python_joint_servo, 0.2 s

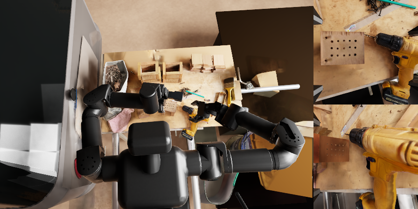R joints -7 -101 36 -135 128 -14 -27, 295 -241 128, 16 62 -77, -97 24 0, 88. L joints -75 11 -83 -115 12 86 -65, 344 -81 162, -6 -21 -98, -97 24 1, 88. Camera 1 -27 1258, 30 -1 -95, -6 -100 -1
right.servo_j([-0.126, -1.770, 0.631, -2.357, 2.238, -0.251, -0.470])
right.gripper.move(0.088)
left.servo_j([-1.316, 0.195, -1.442, -2.003, 0.210, 1.506, -1.137])
left.gripper.move(0.088)

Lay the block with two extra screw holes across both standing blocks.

left.servo_j([-1.325, 0.263, -1.432, -2.076, 0.219, 1.514, -1.147])
